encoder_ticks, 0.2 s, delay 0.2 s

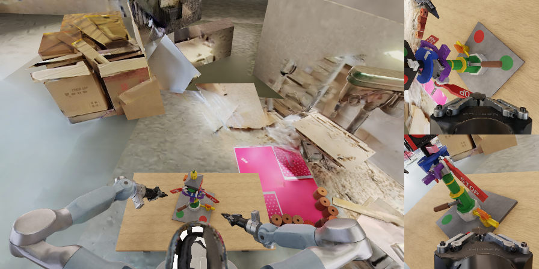R joints -139 -22 54 115 96 21 -5, 394 -151 488, 52 67 -53, 52 -74 -42, 0. L joints 116 27 -64 -106 9 -25 16, 470 173 577, 27 -58 -77, -34 69 -64, 0. Camera -59 1 1676, 68 -3 -74, -1 -100 2
466,1793,2662,3351,3146,2287,1988,0,3372,2358,1325,844,2153,1763,2225,0

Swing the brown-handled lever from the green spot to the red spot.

466,1793,2662,3351,3146,2287,1988,0,3510,2399,1322,888,2249,1802,2071,0
